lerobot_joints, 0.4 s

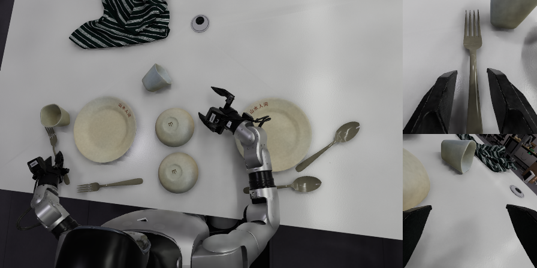R joints -16 -24 13 15 -3 -8 41, 359 -68 53, 61 73 -31, 78 -48 41, 78. L joints 16 17 47 -15 -10 49 -26, 200 404 21, 74 34 -58, 43 -90 2, 29. Camera 145 -202 850, 15 18 -97, 4 -98 -18
{"right_j1.pos": -15.6, "right_j2.pos": -24.5, "right_j3.pos": 13.4, "right_j4.pos": 15.4, "right_j5.pos": -3.5, "right_j6.pos": -7.5, "right_j7.pos": 41.4, "right_grip.pos": 100, "left_j1.pos": 16.3, "left_j2.pos": 16.8, "left_j3.pos": 47.0, "left_j4.pos": -15.3, "left_j5.pos": -9.6, "left_j6.pos": 48.8, "left_j7.pos": -26.3, "left_grip.pos": 37}

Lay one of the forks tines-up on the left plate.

{"right_j1.pos": -15.6, "right_j2.pos": -24.5, "right_j3.pos": 13.4, "right_j4.pos": 15.4, "right_j5.pos": -3.5, "right_j6.pos": -7.5, "right_j7.pos": 41.4, "right_grip.pos": 100, "left_j1.pos": 13.8, "left_j2.pos": 17.9, "left_j3.pos": 45.3, "left_j4.pos": -9.6, "left_j5.pos": -8.2, "left_j6.pos": 45.3, "left_j7.pos": -25.4, "left_grip.pos": 0}
